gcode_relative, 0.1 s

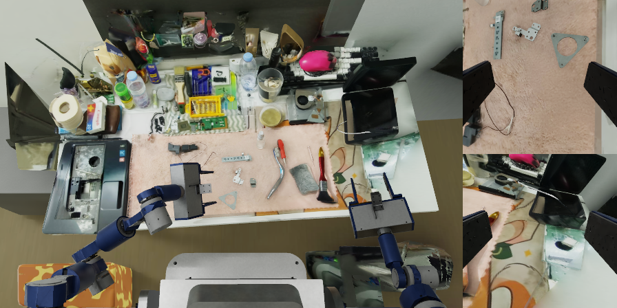R 386 -395 137, 93 1 -37, 11 -96 26, 86. L 379 83 93, 30 -44 -85, -95 -10 -28, 86. Camera 57 19 1264, 35 0 -94, 0 -100 0

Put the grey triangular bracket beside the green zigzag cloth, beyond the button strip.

T2 G91 G1 X0.8 Y-1.0 Z-1.4 A0.7 B0.1 C-0.6 S86.0
